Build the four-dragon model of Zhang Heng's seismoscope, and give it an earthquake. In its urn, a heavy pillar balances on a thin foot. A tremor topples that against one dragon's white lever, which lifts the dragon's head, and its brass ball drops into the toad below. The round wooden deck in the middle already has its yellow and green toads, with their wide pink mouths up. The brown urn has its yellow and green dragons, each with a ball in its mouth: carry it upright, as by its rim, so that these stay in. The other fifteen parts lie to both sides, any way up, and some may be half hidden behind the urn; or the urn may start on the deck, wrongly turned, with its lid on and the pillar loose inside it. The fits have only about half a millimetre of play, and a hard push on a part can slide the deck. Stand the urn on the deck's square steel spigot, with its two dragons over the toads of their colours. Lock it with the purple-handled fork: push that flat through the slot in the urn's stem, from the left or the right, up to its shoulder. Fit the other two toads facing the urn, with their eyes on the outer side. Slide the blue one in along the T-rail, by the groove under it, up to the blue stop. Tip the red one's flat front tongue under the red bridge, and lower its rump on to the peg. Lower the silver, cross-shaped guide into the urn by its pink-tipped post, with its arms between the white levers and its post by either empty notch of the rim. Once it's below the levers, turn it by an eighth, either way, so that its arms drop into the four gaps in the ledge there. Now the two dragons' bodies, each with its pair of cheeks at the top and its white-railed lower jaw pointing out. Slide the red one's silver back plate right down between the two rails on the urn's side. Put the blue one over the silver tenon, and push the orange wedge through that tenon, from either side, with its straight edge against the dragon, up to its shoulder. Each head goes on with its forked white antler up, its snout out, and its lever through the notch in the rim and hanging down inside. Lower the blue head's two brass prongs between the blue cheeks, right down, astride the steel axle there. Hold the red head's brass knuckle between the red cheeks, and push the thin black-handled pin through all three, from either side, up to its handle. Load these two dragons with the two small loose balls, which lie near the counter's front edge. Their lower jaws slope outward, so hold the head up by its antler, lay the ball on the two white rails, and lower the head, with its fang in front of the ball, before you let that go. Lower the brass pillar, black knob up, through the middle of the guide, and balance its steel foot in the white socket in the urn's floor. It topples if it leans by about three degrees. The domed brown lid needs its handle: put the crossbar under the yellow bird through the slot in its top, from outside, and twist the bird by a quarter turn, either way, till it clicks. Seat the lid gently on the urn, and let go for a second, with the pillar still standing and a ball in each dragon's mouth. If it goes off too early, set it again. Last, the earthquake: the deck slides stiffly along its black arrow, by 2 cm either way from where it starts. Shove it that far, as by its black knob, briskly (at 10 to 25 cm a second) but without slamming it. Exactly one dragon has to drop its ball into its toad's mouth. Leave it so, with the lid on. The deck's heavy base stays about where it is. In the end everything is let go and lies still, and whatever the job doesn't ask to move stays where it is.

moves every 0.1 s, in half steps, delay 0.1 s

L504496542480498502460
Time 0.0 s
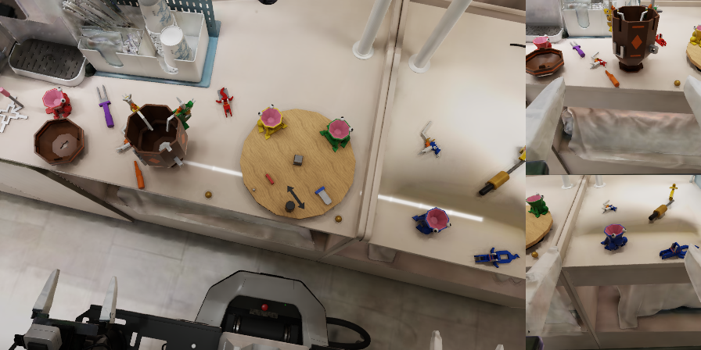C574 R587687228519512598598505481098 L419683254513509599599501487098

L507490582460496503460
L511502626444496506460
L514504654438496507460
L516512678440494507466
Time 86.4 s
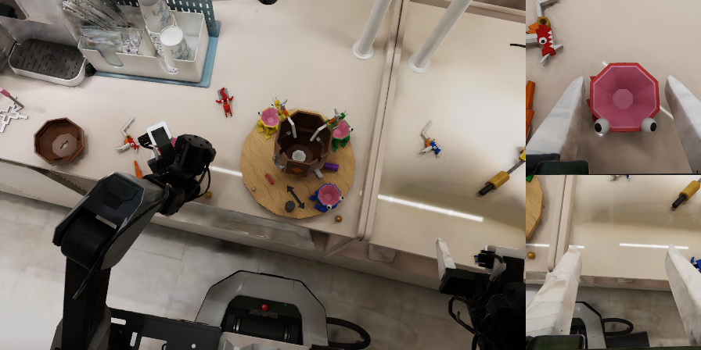C574 R586680268512562578599499485065 L442725330466565568590500544067

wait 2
L500500500500500500460
L500500500500500500460
L500500500500500500460
L500500500500500500460
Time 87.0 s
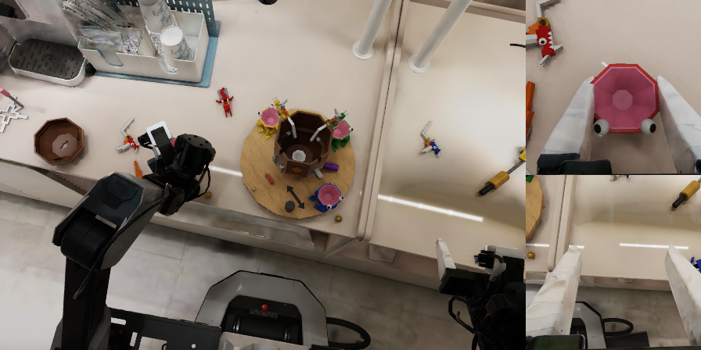C574 R586680268512562578599499485065 L442725330466565568590500544050

L500500500500500500460
L500500500500500500460
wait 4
R467516510500506520505 L500482500
R437532520497514539505 L500466500
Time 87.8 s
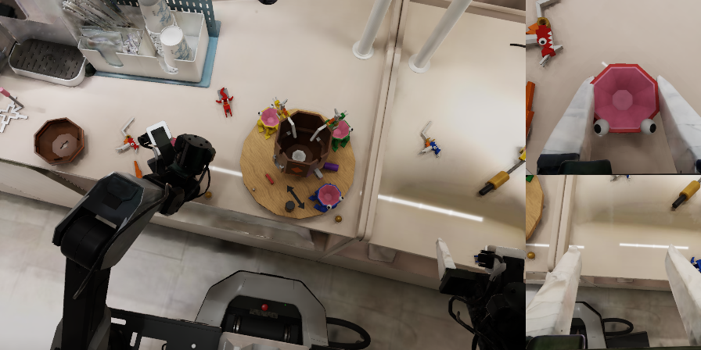C574 R584680268511561578598506482067 L442725330466566568590501544050

R402548530494518554500 L509460496500506500490
R384556535493522562500 L519460494500512500490
R374558535493520562500 L555476476494536503490
R374560533493520562500 L589488455489560504490
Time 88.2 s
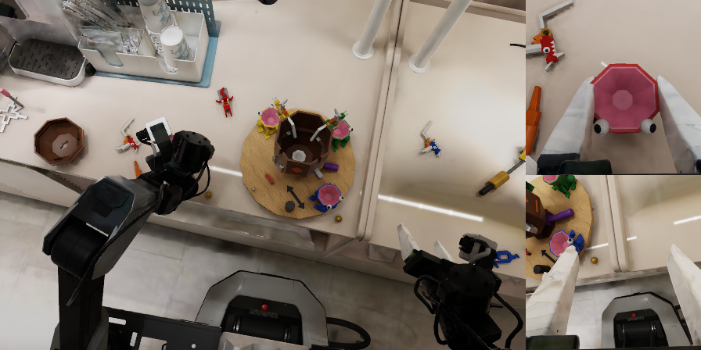C574 R564689275496565576582546465069 L446719329473567569594503534050

R376558533493522562500 L606492444486574503490
R376558531493524562500 L602488445488576500490
R379554530493524560500 L598474446489576498490
R385552529492522558500 L597464444489576498490
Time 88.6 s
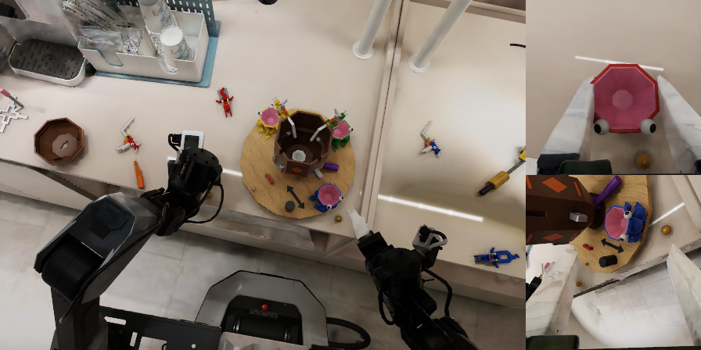C574 R540699281480562576544575451069 L466718319510574566598505479050

R411542524496516543500 L595454444491578498490
R432532519498512531500 L596450446493578497490
R463514511499506516500 L584468450493570497490
R485502505 L575490452494564499490
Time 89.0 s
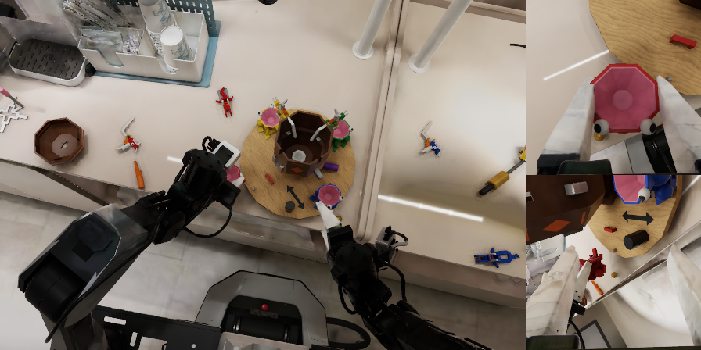C574 R526706284473559576520581445069 L485711308543578546572501431050

R497498505 L551512466494542501490
R497496505 L536522483496524503490
R499496504 L524530498498510502490
R498498502 L521532504
